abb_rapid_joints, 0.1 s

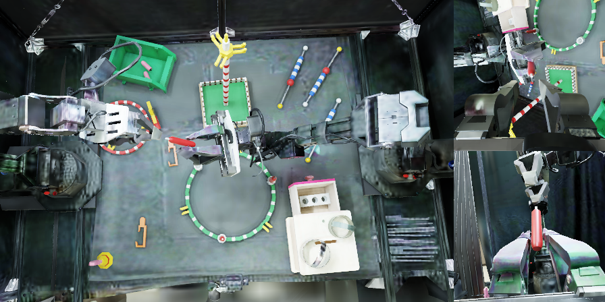R joints -6 23 24 -9 -83 11, 16 86 298, -9 84 53, 99 15 -7, 13. L joints 1 -32 11 2 68 -82, 15 156 380, 5 -68 -74, 13 73 -67, 25. Camera -165 19 1052, 21 -1 -98, -4 -100 0
T_ROB_R: MoveAbsJ [-5.9,22.7,24.0,-8.7,-82.6,11.5], vmax, fine, tool0;
T_ROB_R: g_MoveTo 12.7;
T_ROB_L: MoveAbsJ [1.4,-32.3,10.9,2.1,67.7,-81.9], vmax, fine, tool0;
T_ROB_L: g_MoveTo 25.3;

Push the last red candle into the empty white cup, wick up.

T_ROB_R: MoveAbsJ [-6.4,22.5,23.5,-9.1,-82.8,11.8], vmax, fine, tool0;
T_ROB_R: g_MoveTo 0.0;
T_ROB_L: g_MoveTo 25.9;
